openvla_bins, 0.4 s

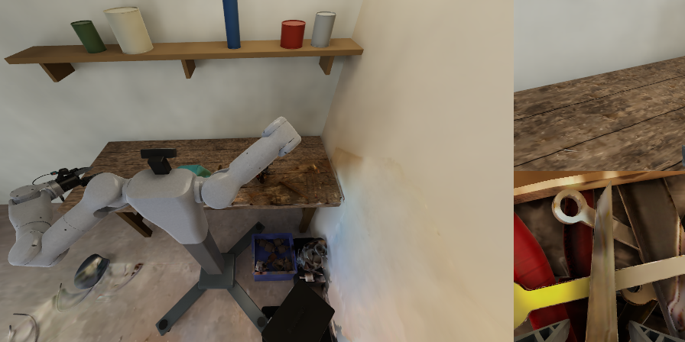R 19 6 1183, -8 45 89, 94 -27 22, 28. L -833 2 976, 47 -48 74, 88 33 -34, 83. Camera 942, -2 -65 -76

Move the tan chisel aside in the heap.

129 128 128 128 129 129 0 128 128 128 128 128 128 255
